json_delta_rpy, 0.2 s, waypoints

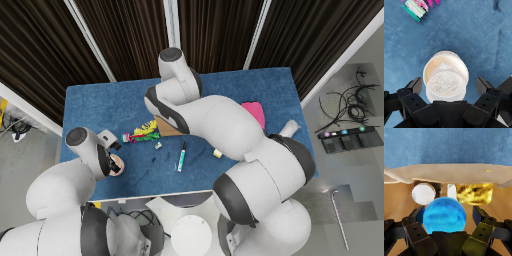R 516 14 208, -7 0 -100, 2 -100 0, 74. L 330 319 102, -1 -1 -100, -70 -72 1, 85. Camera 54 -29 1165, 36 -1 -93, -6 -100 -1

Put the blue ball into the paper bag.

{"right": {"position": {"x": 4.1, "y": 0.2, "z": 50.4}, "rotation": {"roll": -0.1, "pitch": -0.7, "yaw": 0.4}}, "left": {"position": {"x": 1.5, "y": -18.5, "z": 68.1}, "rotation": {"roll": 0.6, "pitch": -0.8, "yaw": -0.2}, "grip": 0.73}}
